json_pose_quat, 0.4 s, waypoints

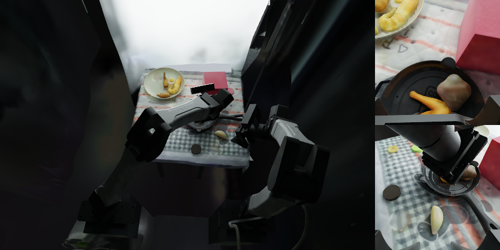R 311 -221 47, 34 74 -58, 90 -43 -1, 46. L 415 -80 15, 62 20 -76, 31 -95 0, 45. Camera -102 -26 849, 49 1 -87, 5 -100 2
{"right": {"position": [0.311, -0.221, 0.047], "rotation": [0.248, -0.753, -0.473, -0.384], "gripper": 0.046}, "left": {"position": [0.415, -0.080, 0.015], "rotation": [0.053, -0.927, -0.145, -0.341], "gripper": 0.045}}

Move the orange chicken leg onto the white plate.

{"right": {"position": [0.318, -0.203, 0.034], "rotation": [0.245, -0.750, -0.477, -0.387]}, "left": {"position": [0.412, -0.062, 0.052], "rotation": [0.047, -0.938, -0.103, -0.328], "gripper": 0.000}}
